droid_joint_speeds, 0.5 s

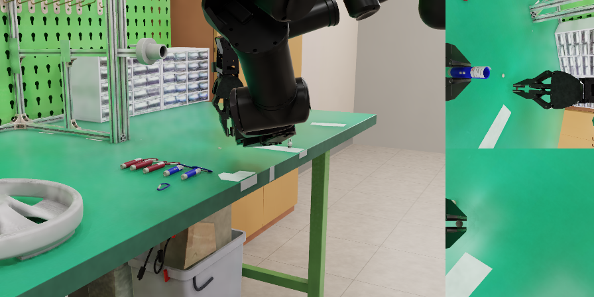R joints -62 -13 85 -53 -159 0 -74, 531 -82 42, -1 -2 -100, -75 -66 2, 7. L joints -46 52 -109 -103 55 -20 28, 407 70 62, 72 -59 -37, -63 -77 0, 13. Camera -173 1087 297, 51 -83 -22, -85 -53 0

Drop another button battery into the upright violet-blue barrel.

[-0.01, -0.07, -0.01, -0.68, 0.05, -0.39, -0.24, 1.00, 0.00, 0.00, 0.00, 0.00, 0.00, 0.00, 0.00, 1.00]
